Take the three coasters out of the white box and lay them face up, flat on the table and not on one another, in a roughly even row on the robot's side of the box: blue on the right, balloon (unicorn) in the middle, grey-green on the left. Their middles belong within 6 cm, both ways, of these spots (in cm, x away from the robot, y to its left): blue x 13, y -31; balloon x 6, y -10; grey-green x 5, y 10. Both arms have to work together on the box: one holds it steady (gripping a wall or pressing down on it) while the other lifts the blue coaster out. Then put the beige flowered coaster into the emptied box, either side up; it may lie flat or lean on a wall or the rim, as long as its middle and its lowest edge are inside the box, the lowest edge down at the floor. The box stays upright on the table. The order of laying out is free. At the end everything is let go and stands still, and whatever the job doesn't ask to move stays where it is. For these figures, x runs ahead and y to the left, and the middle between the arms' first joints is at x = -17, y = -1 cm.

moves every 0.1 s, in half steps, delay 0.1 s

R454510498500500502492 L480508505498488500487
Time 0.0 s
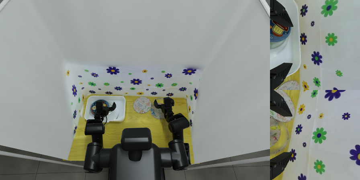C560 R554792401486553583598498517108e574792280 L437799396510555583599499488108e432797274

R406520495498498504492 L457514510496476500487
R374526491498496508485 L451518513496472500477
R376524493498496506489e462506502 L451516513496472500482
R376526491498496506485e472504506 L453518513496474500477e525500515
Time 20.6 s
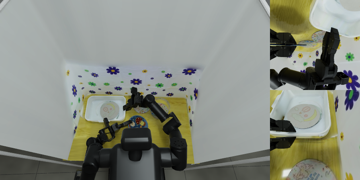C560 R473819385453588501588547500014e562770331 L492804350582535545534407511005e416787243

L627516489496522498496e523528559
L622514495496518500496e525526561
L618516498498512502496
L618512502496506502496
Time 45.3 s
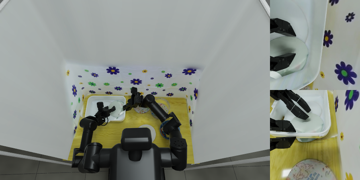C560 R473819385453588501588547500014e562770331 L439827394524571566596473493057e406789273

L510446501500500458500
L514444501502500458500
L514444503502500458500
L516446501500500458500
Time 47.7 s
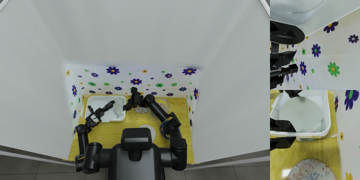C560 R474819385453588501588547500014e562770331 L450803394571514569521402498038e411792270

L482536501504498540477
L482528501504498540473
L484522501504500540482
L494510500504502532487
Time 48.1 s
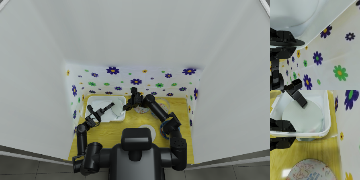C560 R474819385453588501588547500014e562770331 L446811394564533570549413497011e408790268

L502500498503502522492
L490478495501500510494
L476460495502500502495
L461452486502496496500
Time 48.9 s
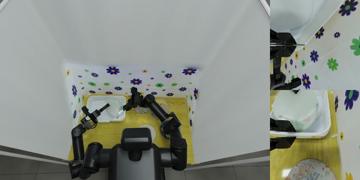C560 R474819385453588501588547500014e562770331 L437802387555537575553415502004e407789259

L441470439495466482496
L462482464496480492496
L483494489500494500496e497490478
L490496501e488494493
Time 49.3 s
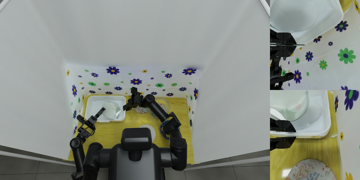C560 R474819385453588501588547500014e562770331 L429797377546533583542410512004e416788245

L494500502
L494498502
L494498502
L494498502
L496498502
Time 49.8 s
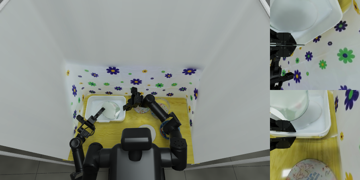C560 R474819385453588501588547500014e562770331 L429797377546533583543410512004e415788245

hold
hold
hold
R498502500500500502514 L507500476493504488496
R498502500500500502512 L517500451483510475496
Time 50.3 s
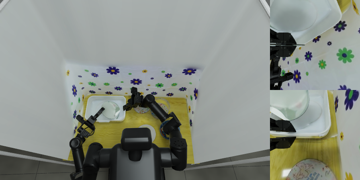C560 R473819385453588501588547500016e563770331 L430796376548532582539409513004e413787243

R510478501500500500514 L518510435479512473496
R520450505500500502508e541472520 L520510431481514475496e464460458
R522446509504508504509e557474513 L529512417485514483496e473456446
R531456514508514500506 L535512406486516491496
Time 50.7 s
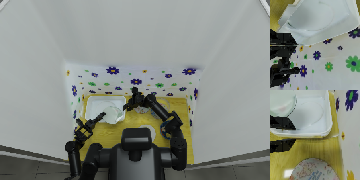C560 R477814385452588502588548497031e568770330 L434797362561533572525406522004e410780235

R520474503510528507500 L544510390490518497496
R518490503511544511500 L546508382494518502496
R518500495511550511500e542548430 L549526401494514504496
R516500497511550513500e532544432 L550542425492514508496
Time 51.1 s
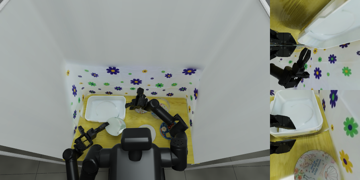C560 R481811387452586519584551480034e575774324 L443799342568536563528407523004e411774225

R516500497513548511500 L554562463492512508496e507490486
R514502493511548511500 L555580491492510508496e496504506
R512500493511548513500 L542576498494508504496
R512502493511548513500 L524562501498504500496
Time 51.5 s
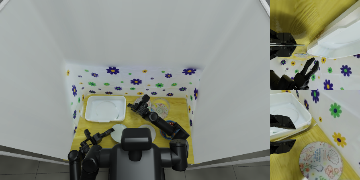C560 R487812388459580545568559457034e577783310 L452813335570544556536410526004e414772222

R520504495511548511500 L506548498498500500514
R528506498509548511500 L496536494498500498510e484492499
R548510503507550512492 L491536489500500498522e474486497
R566514510507550512492 L491540485498500500516
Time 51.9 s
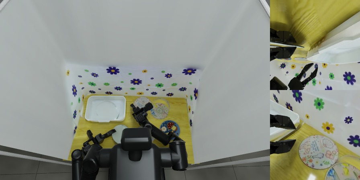C560 R495812388476571566542569440033e570790296 L452823335570544555536410525016e414774223

R585518515507550510484e486512457 L475524475498500500511
R597518519505552510488e488508467 L456506464
R603516522505552510485 L444506457e469460480
R603516522505550510489 L444506457e471460480
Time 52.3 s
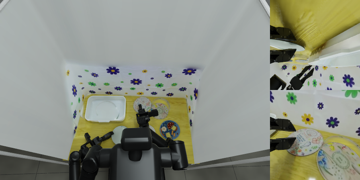C560 R514816392498567574513574434016e566792288 L445826329571544555536410525027e411770221

R561510511504530506493 L465506472
R520502505502510502500 L489506487
R504496504 L500502496
R504496504
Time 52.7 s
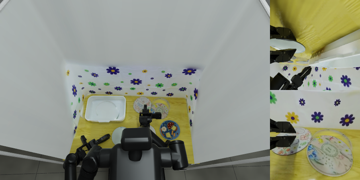C560 R522818393505566575502575433008e564793286 L441826326570545555537411526027e408766219

R504496504
R504494506
R502496504
R502496502
hold
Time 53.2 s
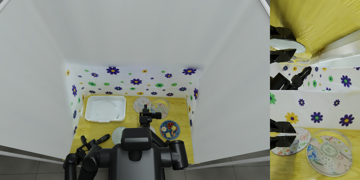C560 R522818393506566575502575434008e564793285 L441826326570545555537411526027e408766219

R544506498502518502495 L511458511
R587514493502536504495 L523414523
R600522473498540500495 L538408534504504504500
R598522461496538498500 L546426537508506508500
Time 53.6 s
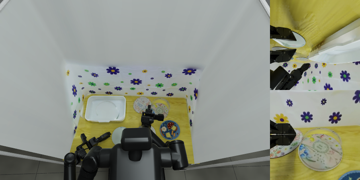C560 R536819391520565573488576436000e563794283 L445814330570546555537411527027e407765219

R597524449494534496500e508502472 L568448546513510515506
R599524441492532494500e510500468 L583468555519514519506
R601522439492532494500 L597474559523516521508
R600522437492532494500 L599478561523516521506
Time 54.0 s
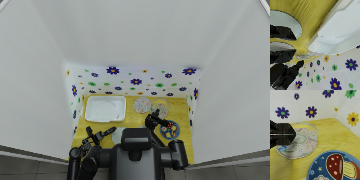C560 R557823380539566563476574438000e563794277 L459808340567550554552416514032e406771226

R597520439492532494500 L603476562523518521508
R599520439492532494500e484500457 L603478562523518521506
R560514463496520496500e482500467 L603476562523518521508
R517510483498506500500 L603478562523518521505
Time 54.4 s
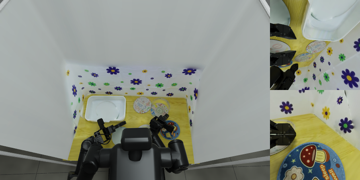C560 R574825370554567552467573441000e562794271 L478806352564554554567426496040e409783241

R500504496 L603478562523518521507
L603480560521516521506
L603480560523518521508
L601482560523518521506
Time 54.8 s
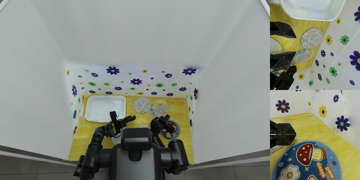C560 R574826370554567552467573441000e562794269 L498804365561557556577440477048e415792263

L597494559521520521507
L595504559519522521505e530500620
L589520561517524521500e518488619
L585528563517526519500
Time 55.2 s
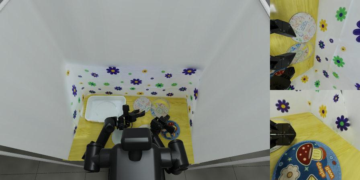C560 R574826370554567552466573441000e562794269 L514805376560558555580455461053e422794283

L579540564517528519500
L577548562515528519500
L575550564515528521500
L577550562515528521500
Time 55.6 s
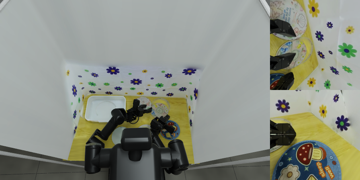C560 R574826370554567552466573441000e562794269 L532815390562561549574474439054e429788307

L575550564515528519500
L573552564515528519500e555434593
L540530540509516515500e533454558
L507510516504504508500
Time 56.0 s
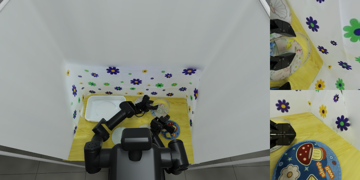C560 R574826370554567552466573441000e562794269 L545824401564563544565486425054e436780321

hold
hold
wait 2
R500512500 L494514500
R500524502 L488528497
